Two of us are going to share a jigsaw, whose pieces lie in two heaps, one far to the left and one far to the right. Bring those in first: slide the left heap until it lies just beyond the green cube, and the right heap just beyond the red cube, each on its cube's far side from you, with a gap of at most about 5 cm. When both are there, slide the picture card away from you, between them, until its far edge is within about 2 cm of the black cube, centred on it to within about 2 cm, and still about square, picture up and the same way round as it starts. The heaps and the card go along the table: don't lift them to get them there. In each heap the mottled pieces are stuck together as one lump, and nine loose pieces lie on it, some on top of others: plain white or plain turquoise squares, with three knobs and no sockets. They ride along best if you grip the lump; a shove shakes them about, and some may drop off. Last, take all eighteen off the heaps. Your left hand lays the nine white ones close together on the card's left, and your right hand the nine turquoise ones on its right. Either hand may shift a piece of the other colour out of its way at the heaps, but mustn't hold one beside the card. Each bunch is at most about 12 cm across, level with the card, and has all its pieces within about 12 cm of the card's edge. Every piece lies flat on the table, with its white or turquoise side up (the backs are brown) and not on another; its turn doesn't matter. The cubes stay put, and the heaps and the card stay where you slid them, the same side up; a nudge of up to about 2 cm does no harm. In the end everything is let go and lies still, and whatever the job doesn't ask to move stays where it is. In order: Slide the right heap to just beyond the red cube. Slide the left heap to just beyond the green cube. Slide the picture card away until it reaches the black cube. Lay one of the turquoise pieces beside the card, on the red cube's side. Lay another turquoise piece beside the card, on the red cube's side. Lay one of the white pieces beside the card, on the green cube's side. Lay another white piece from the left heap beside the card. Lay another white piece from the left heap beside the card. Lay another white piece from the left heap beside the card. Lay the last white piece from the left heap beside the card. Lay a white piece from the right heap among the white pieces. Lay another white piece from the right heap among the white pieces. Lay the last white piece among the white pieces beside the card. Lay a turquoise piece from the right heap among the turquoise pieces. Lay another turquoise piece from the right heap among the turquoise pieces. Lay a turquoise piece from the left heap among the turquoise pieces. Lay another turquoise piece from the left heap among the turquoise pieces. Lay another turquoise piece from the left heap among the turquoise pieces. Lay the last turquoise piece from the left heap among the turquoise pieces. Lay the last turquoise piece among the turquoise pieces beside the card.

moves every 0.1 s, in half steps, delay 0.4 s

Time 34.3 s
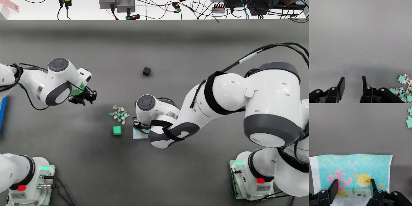C566 R495756322500600500600500503062e573606298 L416739354501600500597499524036e373586288

R504504498
R504504498
R504504498
R504504498
R504504502
R506504506
R506504514
R507504522
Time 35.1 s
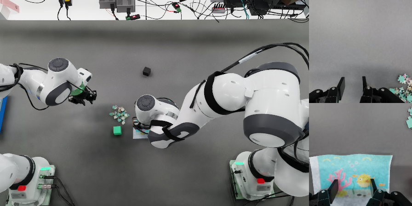C566 R495756322500600500600500503062e573606298 L416739354501600500597499524036e373586288

R507504534
R509504544
R511504550
R511504554
R511504554
R511504554498494498500
R509504552498494498500
R509504552498494500500
R509504552
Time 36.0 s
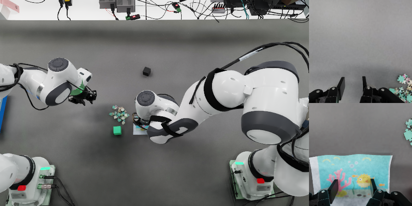C566 R495756328500600500600500501062e573607300 L416739354501600500597499524036e373586288

R509504552
R509504552
R507504550
R507504550
R505504550
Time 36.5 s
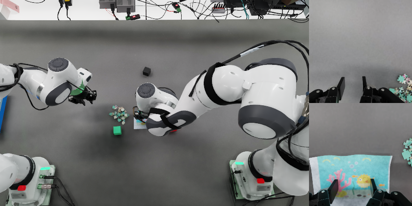C566 R495756337500600500600500502062e573609303 L416739354501600500597499524036e373586288

R505504550498494500500
R505504550498494500500
R505504552
R505504552
R505504552
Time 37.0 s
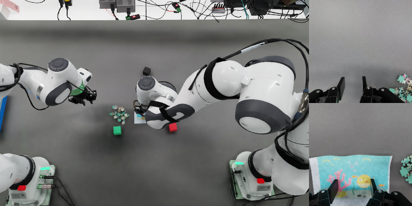C566 R495756344501600500600499503062e573610307 L416739354501600500597499524036e373586288

R505504550
R505504550
R505504550
R505504550
R505504552
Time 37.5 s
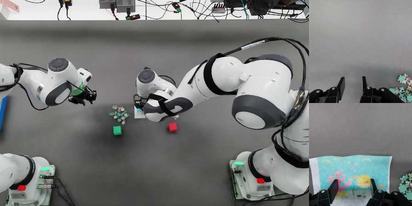C566 R495756353501600500600499504062e573613310 L415739354501600500597499524036e373586288

R505504552
R503504550
R503504550
R503504550
R503504550
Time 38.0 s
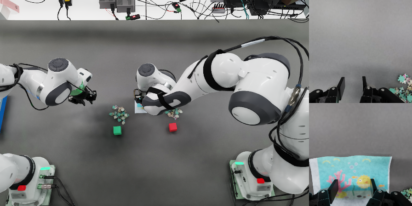C566 R495756360501600501600499504062e573615313 L415739354501600500597499524036e373586288

R503504550
R503504550
R501504550
R501504550
R501504550
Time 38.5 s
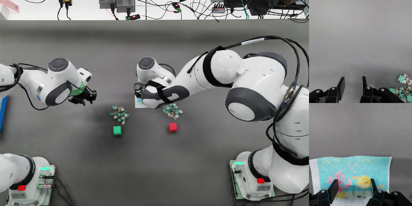C566 R495756368501600501600499504062e573617316 L416739354501600500597499524036e373586288

R501504550
R501504550
R501504550
R501504550
R499504548
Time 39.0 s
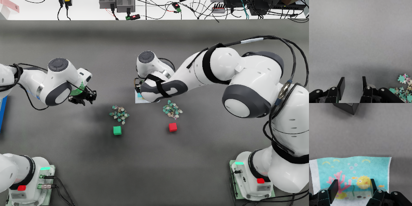C566 R495756377502600501600498504062e573620319 L415739354501600500597499524036e373586288

R499504544
R499504536
R499504530
R499504528
R499504526
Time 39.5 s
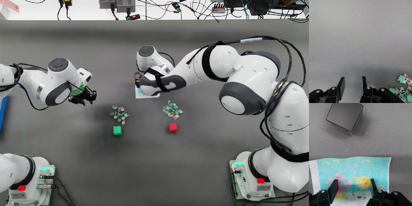C566 R495756384502600501600498504062e572624322 L415739354501600500597499524036e373586288

R501504524
R501504522
R501504520
R502504518
R502504514
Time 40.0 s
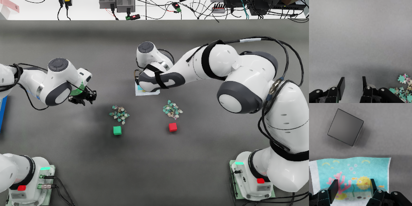C566 R495756388502600501600498504062e572626324 L415739354501600500597499524036e373586288

R502506512
R502504510
R502504510
R502506508
R502506508
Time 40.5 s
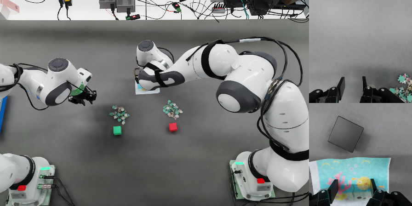C566 R495756390502600501600498504062e572627324 L415739354501600500597499524036e373586288

R502504508
R502504508
R502504508
R502504508
R502506508
R502504508
R502504508
R502506510
R502506512
R500506516496500504500
R499506520
R499506520
R499506520
R500506514
R500506512
R502506508
R502506508
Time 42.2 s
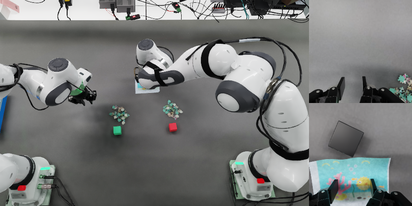C566 R495756392502600501600498503062e572628325 L415739354501600500597499524036e373586288

R502506508
R502506508
R502506508
R502506508
R502506508
R502506508
R502506508
R502506508
R502506508
R502504502 L512502494
R502504496 L524504489502496500500
R502496498 L543508479504490498500
R502488498 L557510474506484494500
R500474498 L565514472508478492489
R500458500 L567518472510476490489
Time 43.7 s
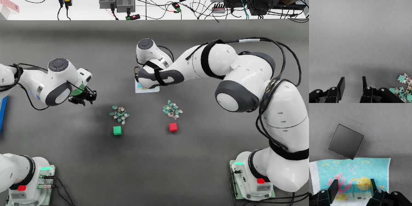C566 R495756392502600501600498503062e572628325 L416739354501600500597499523036e373586288

R518440482494494502500 L565520472508474488490
R535422467494490502500 L563524474508476488500
R533424467494490504500 L548522483506482490500
R553428449490480504461 L546526485506482490500
R570436434484472502462 L550528485506482490500
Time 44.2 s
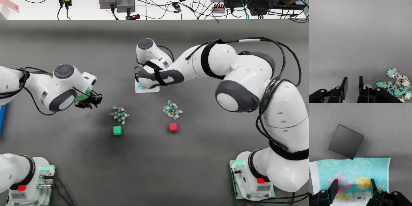C566 R495756392503600501600497503062e572627325 L426739348504600504594495534025e375586287

R566446434484472502465 L546530487504484492500
R568450426482468504482 L554534483504482490500
R568454420480464505500 L561538482504480488500
R574460412476460505500 L569542478504478488500
R578462410476458505500 L571546474504478488500
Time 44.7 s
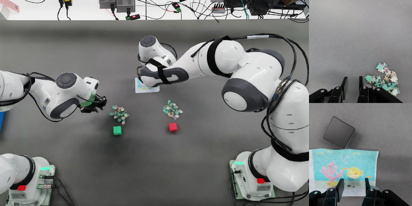C566 R501750388505600498599495512034e575622323 L432740345508599508589489544025e377586286

R560462428480470507500 L557542482502484490500
R554466431484474508500 L548540489500488492500
R546468435486478510500 L538538497500492494500
R544472435486480510500 L536536503500494496500
R540472439488482510500 L536534505502494496500
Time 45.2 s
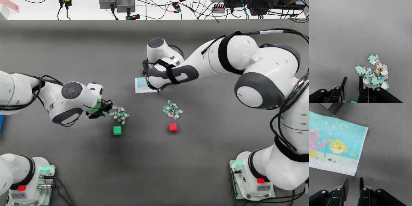C566 R513750378509599489594495534024e582615323 L441742340512598513583483554025e380588288

R531470451490486510500 L534532505
R523472459492490510500 L530534505
R517474464494494510500 L526534507
R513476466496496510500 L524534509
R511478468496498512500 L524534509
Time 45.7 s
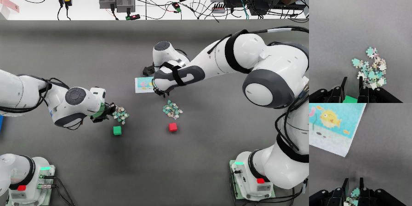C566 R522751370512598482588498547024e585611322 L446744337514598514580480557025e384589289

R511478468498498512500 L524534509
R511478470498498512500 L524534509
R509474472498498512500 L522532509
R505470476498498512500 L520530509
R503466480498498512500 L520530509
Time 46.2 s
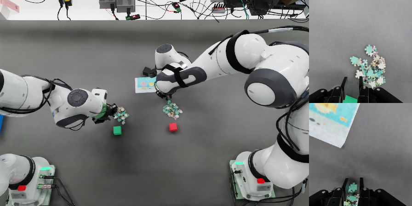C566 R524753367512597481587498549024e586611322 L447745337514598514579480558025e386590289

R500464482498498512500 L518528510
R500464482498498510500 L514528506
R500464482498498510500 L508526502
R502466484500498508500 L502518500
R506474488 L500510498
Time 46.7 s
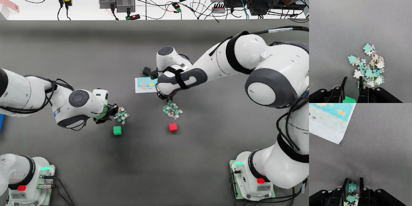C566 R525755366512597481587499549024e587610322 L449746337515598514579479558025e388591290

R506484492 L498500500
R504494494 L496494500
L496490500
R496506502 L496492498
R494508504 L496492498
